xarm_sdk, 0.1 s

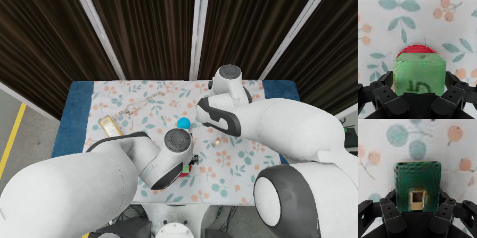R 630 -102 21, 0 0 -100, 13 -99 0, 62. L 367 26 59, -1 0 -100, 13 -99 0, 85. Camera 231 -10 864, 38 8 -92, 15 -99 -3
right.set_servo_cartesian([629.8, -101.9, 21.0, 179.8, -0.2, 7.2])
right.set_gripper_position(623)
left.set_servo_cartesian([367.4, 26.2, 58.7, 179.9, 0.3, 7.7])
left.set_gripper_position(846)

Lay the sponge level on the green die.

right.set_servo_cartesian([628.8, -102.1, 24.3, 179.8, -0.2, 7.2])
right.set_gripper_position(225)
left.set_servo_cartesian([367.2, 26.1, 63.8, 179.9, 0.3, 7.6])
left.set_gripper_position(850)
